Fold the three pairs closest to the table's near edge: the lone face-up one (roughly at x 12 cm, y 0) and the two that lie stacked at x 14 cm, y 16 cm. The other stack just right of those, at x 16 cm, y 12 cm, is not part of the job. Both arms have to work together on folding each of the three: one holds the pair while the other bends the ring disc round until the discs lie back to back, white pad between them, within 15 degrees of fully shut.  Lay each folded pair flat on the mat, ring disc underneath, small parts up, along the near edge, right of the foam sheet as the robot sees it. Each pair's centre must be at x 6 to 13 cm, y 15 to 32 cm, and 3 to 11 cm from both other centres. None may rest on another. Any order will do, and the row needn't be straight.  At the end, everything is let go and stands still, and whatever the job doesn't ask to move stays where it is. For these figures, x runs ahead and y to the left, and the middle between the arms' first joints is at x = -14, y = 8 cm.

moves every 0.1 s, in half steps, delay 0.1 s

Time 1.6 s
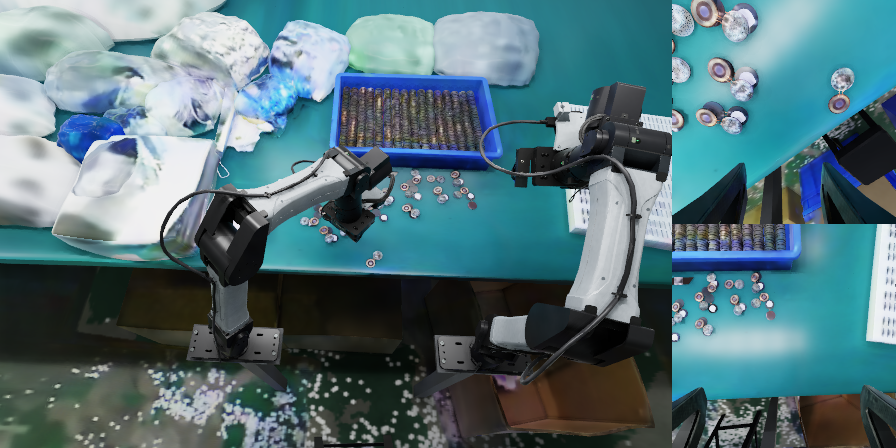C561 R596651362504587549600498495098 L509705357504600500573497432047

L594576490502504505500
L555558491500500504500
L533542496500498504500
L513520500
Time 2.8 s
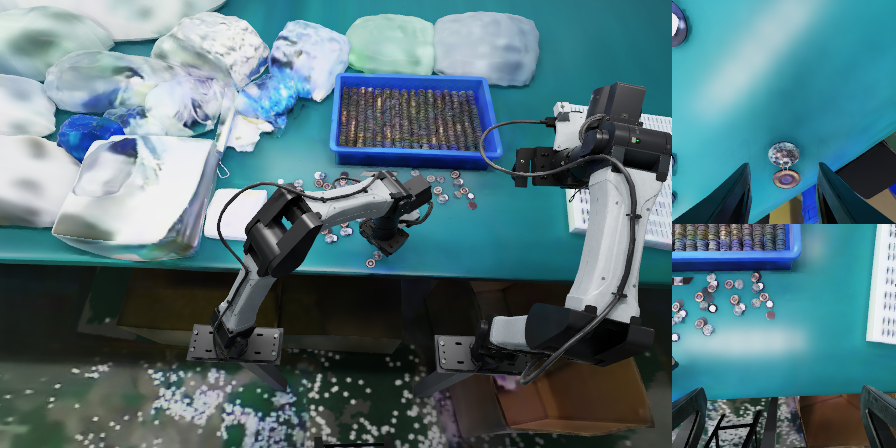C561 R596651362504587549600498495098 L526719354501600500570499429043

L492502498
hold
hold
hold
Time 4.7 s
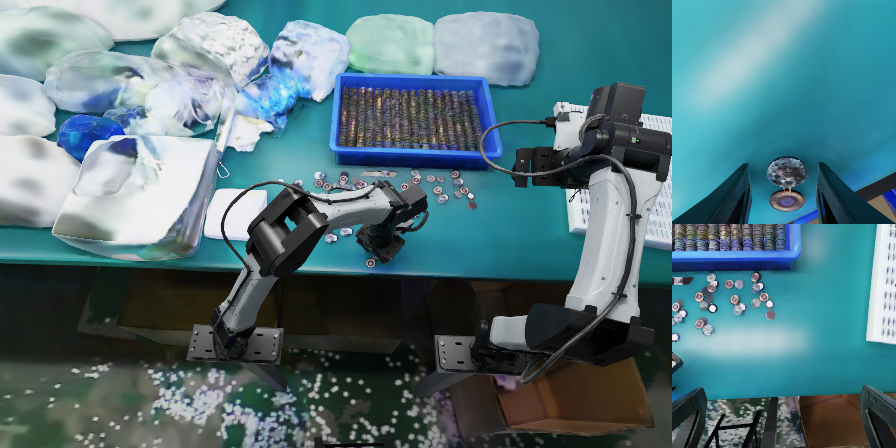C561 R596651362504587549600498495098 L524726353499600499575500434043

L496516494
L497516492
L497516492
L496516494
L496516494
L496516494
L496516494
L497516492499500502471
L496516494499500502471
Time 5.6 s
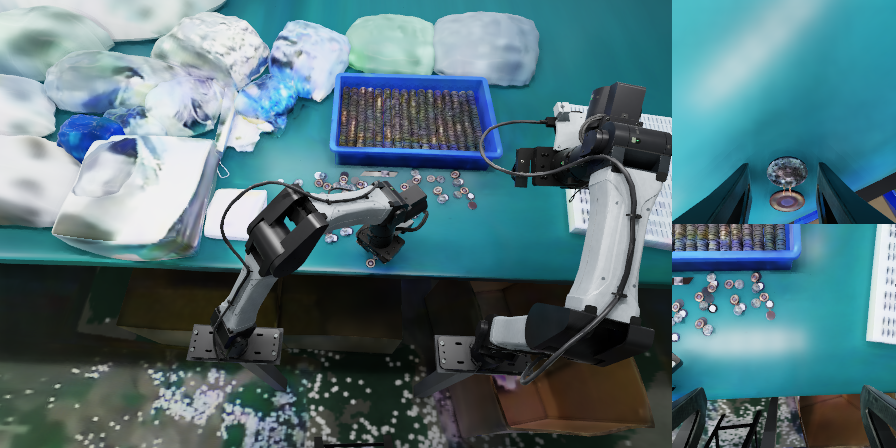C561 R596651362504587549600498495098 L524726353500600500575500434030

L497516492499500502485
L497516492497500501492
L497516492496500503492
L497516492497500501492
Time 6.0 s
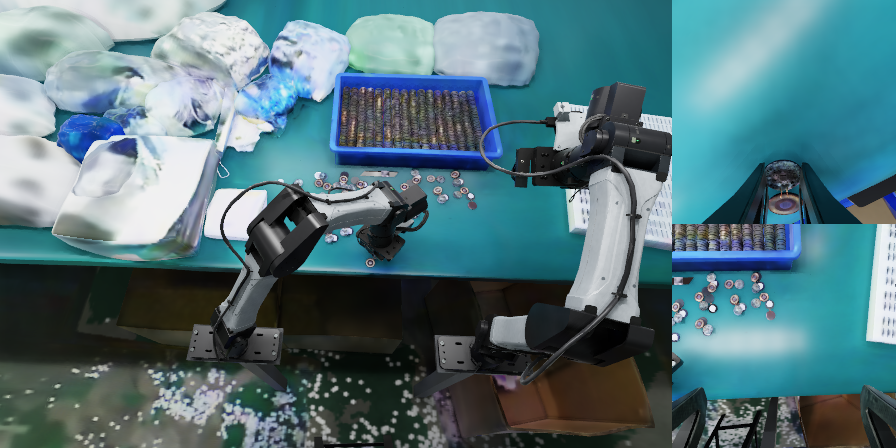C561 R596651362504587549600498495098 L524726353500600500575500434023

R478494518519504511495 L489490481491498505490
R458486537540508524495 L480464468485496508490
R420494533553508541485 L482440482480470495490
R388492526565504554488 L488418501476446480490
R363494517570496567481 L481414517474422470490
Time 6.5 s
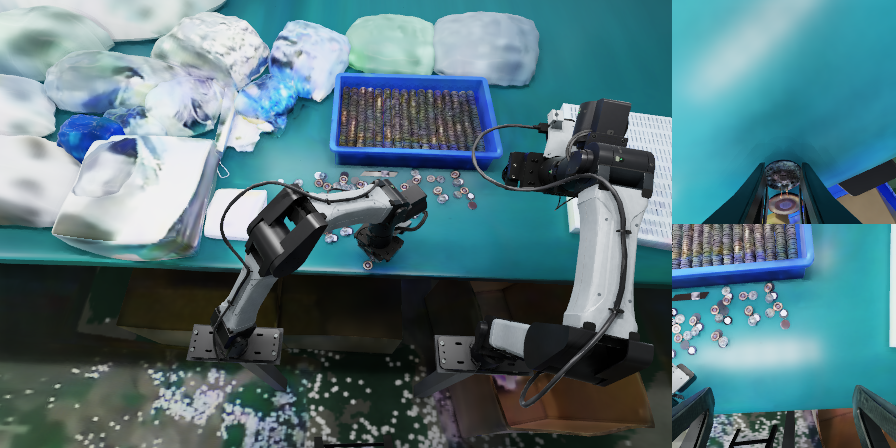C561 R587657363494579561599513492083 L522724351499600492581496441023

R354490517569492578486 L465410532472408466490
R346490515560482588477 L456416532469402467490
R339490512551474598484 L451430519461402470490
R333494506533466602477 L452440512457404470490
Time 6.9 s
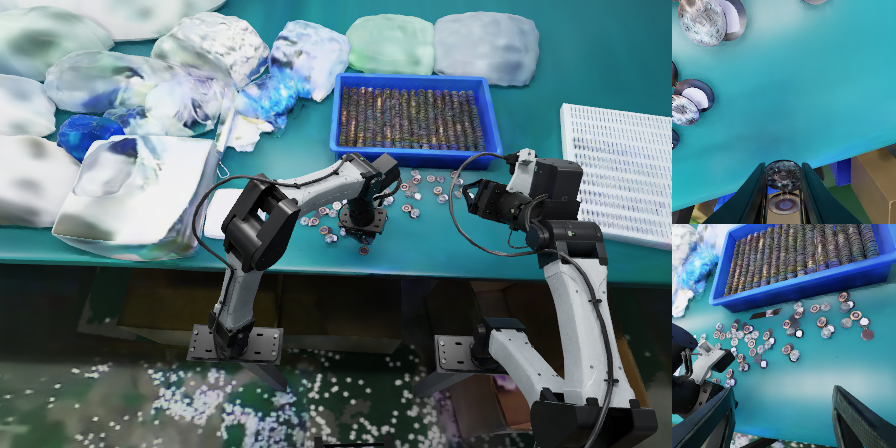C561 R564667360464555575587549506055 L514714359518597485597480487023

R330494498520458603485 L456440514457406470490
R330488494499454599477 L456436519457408470490
R333490491484452594484 L458434522459410469490
R338500491466452584477 L460440519463420471490
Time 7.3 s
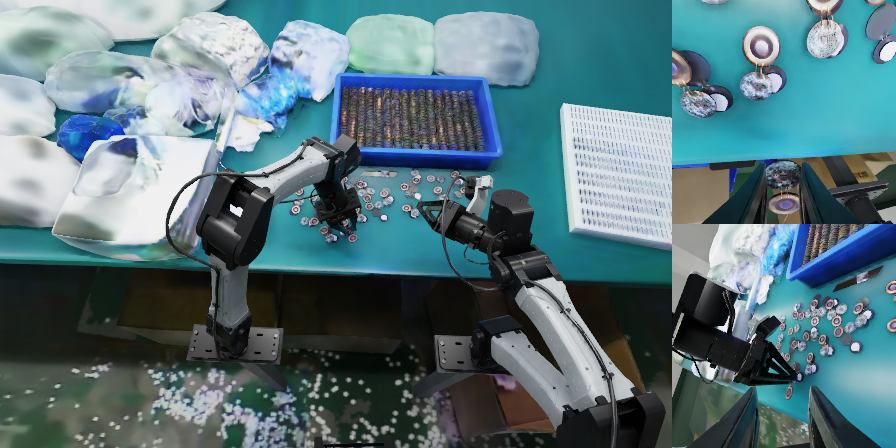C561 R538677358429535561554583516026 L504709364537590479588473539023

R341512488456452574485 L462446515468430474490
R365514495460464556488 L474454512479450479490
R386512503467474542495 L485460508486466482490
R405490512485486531493 L496466503495482487490
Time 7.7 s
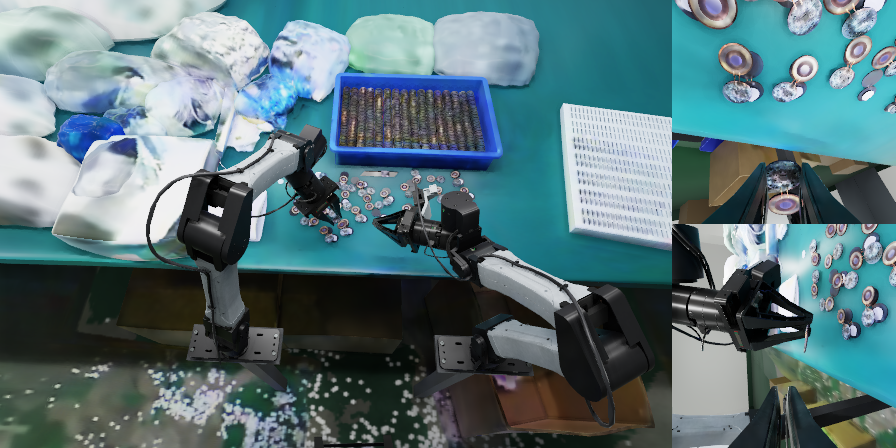C561 R516691356411531535531595493003 L497706368549585481569475567023

R414480521498492523500 L504470497499490488490
R425466522507494517500 L504472495501494489490
R436464522511496514500 L504472495503496490490
R457466519512498512500 L504472495503498490490
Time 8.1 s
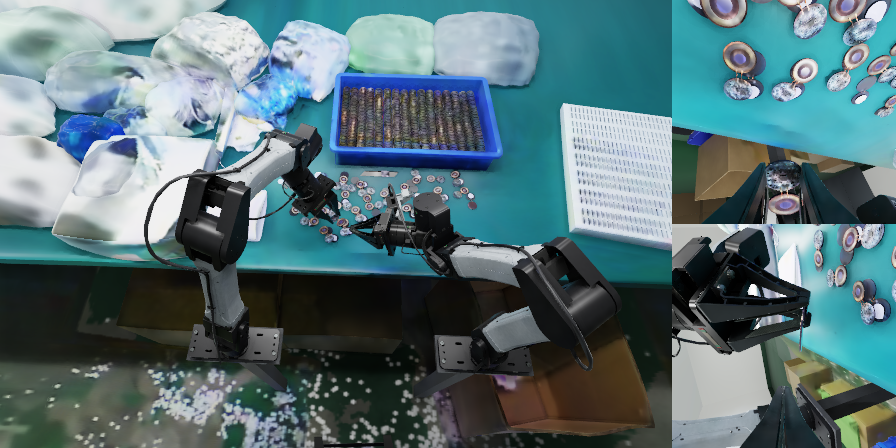C561 R505694357408529527526596487000 L497706368551584480567476570023

R475472515511500510500 L503472495504498491490
R487472514510502507500 L502476496503498493490
R489470513510502507500 L501486498
R489472510510500507500
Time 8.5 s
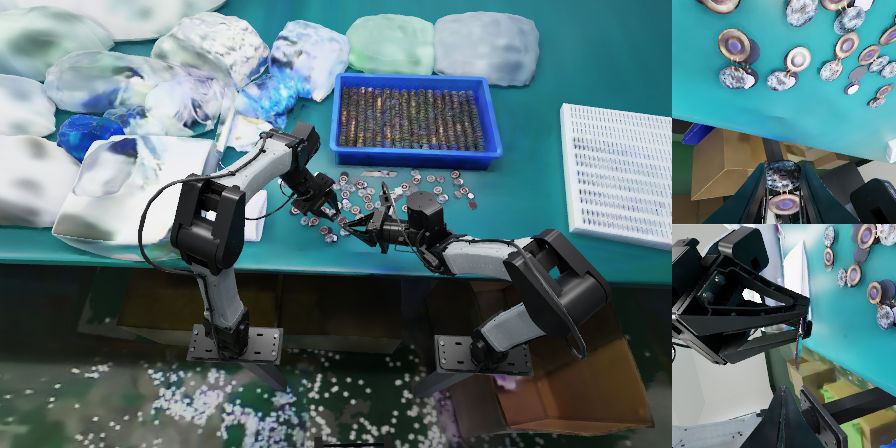C561 R503694357408528527526596488000 L498702367554582483565472570023

R489470510510500507500
R489474508508500506500
R495484506507500503500 L500504500
R498494504 L500504500
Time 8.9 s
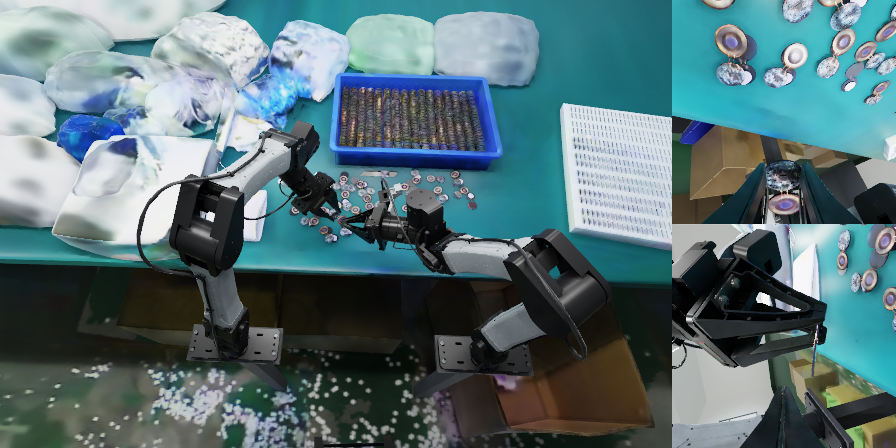C561 R502691358407525528523597491000 L498702367555582483565472571023

L500504500
hold
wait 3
R499510511
R499516521
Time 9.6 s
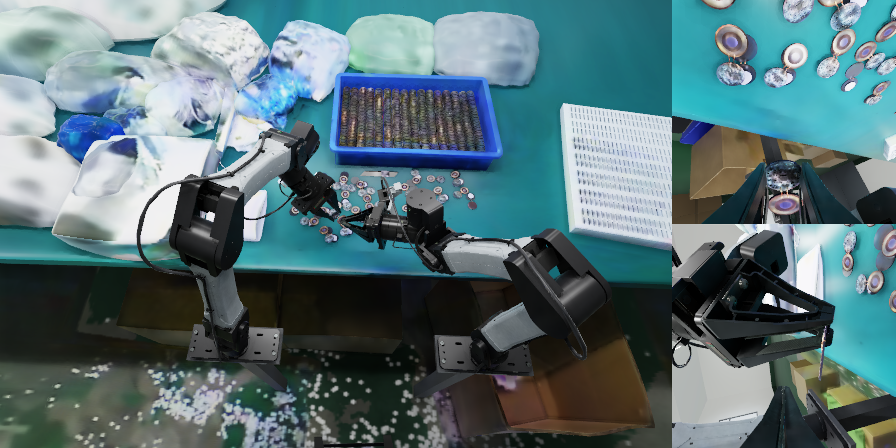C561 R502691359407524528523597492000 L498702367555582483565472571023

R504524520
R510526511
R517526502
R520530496
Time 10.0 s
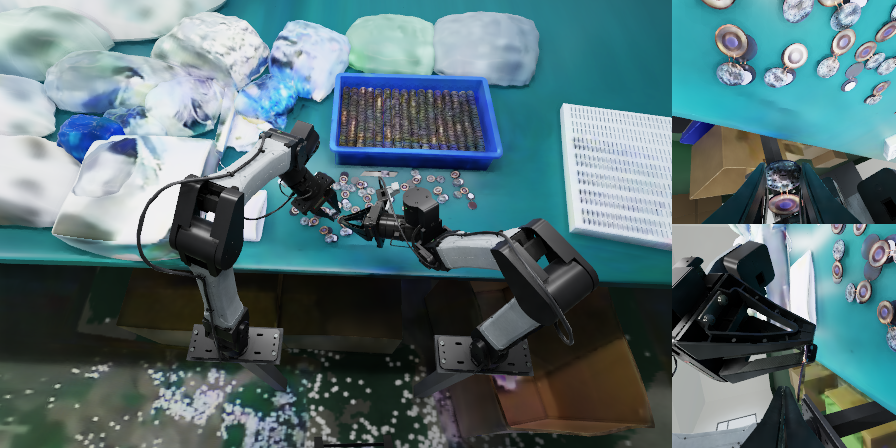C561 R502694362408525529523597492000 L498702367555582483565472571023

R519538493
R514542498
R505538503
R501532507
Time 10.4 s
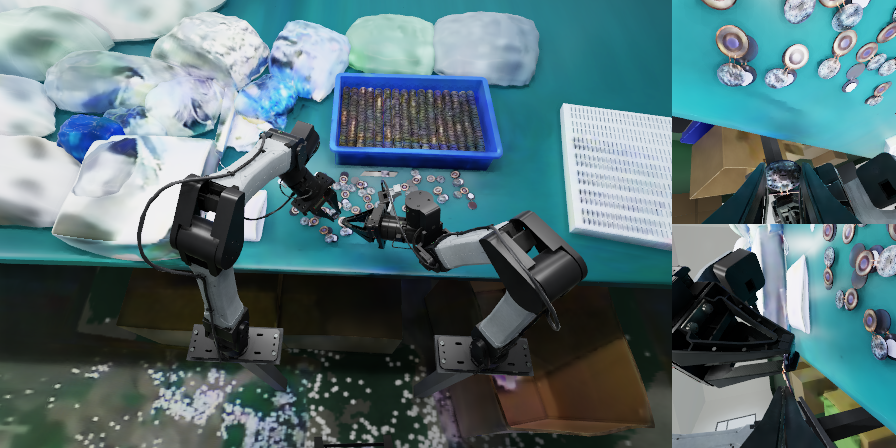C561 R503699363407524529523597493000 L498702367554582482565472571023

R496524509
R489512514
R486498515
R484488515
